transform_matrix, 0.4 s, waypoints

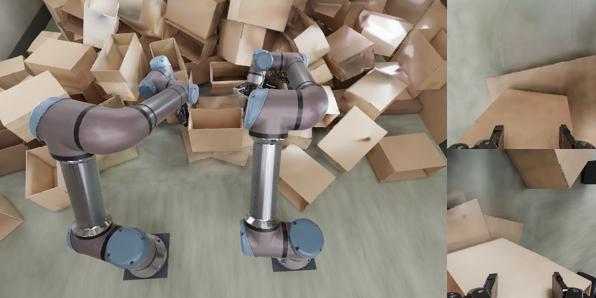R 580 -149 204, -64 28 -72, -74 3 67, 60. L 592 131 204, -24 -25 -94, 97 -3 -24, 60. Camera -133 -23 1119, 52 -1 -86, -5 -100 -1
right matrix: -0.210 -0.739 -0.640 0.580 -0.960 0.032 0.278 -0.149 -0.185 0.673 -0.716 0.204; gripper: 0.060
left matrix: -0.027 0.970 -0.241 0.592 0.969 -0.034 -0.245 0.131 -0.246 -0.241 -0.939 0.204; gripper: 0.060

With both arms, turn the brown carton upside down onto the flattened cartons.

right matrix: -0.216 -0.717 -0.663 0.584 -0.959 0.028 0.281 -0.148 -0.182 0.697 -0.694 0.197
left matrix: -0.041 0.960 -0.277 0.593 0.968 -0.031 -0.251 0.130 -0.249 -0.279 -0.927 0.200
